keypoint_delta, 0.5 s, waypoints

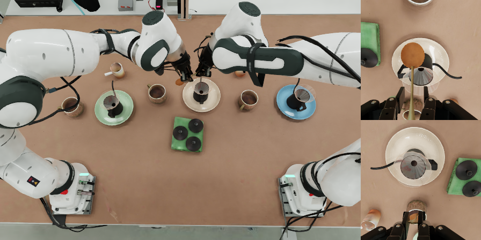R 70 795 513, -34 94 0, 1 0 -100, 17. L 36 829 515, 35 94 -1, 0 0 100, 34. Camera 1041, -1 94 35, 100 1 0

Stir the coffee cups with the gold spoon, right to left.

R500500500500500483500500517 L497499498500500467500500534
